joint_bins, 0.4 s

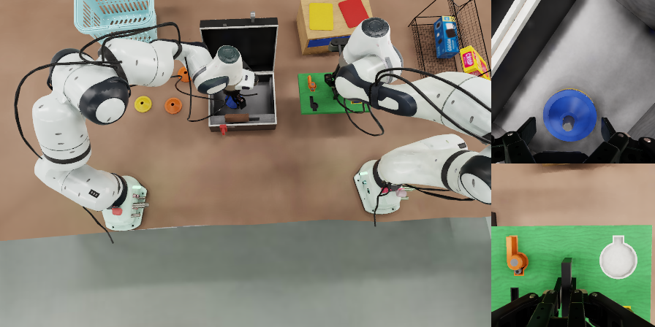R joints 13 -27 16 -157 9 132 23, 322 -348 192, 0 0 -100, -3 -100 0, 13. L joints -32 33 -21 -114 21 143 -12, 371 51 30, 1 2 -100, -81 -59 -1, 89. Camera -156 16 1217, 20 0 -98, -6 -100 -1

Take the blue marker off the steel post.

128 128 128 128 128 128 128 1 128 128 128 128 128 128 128 255
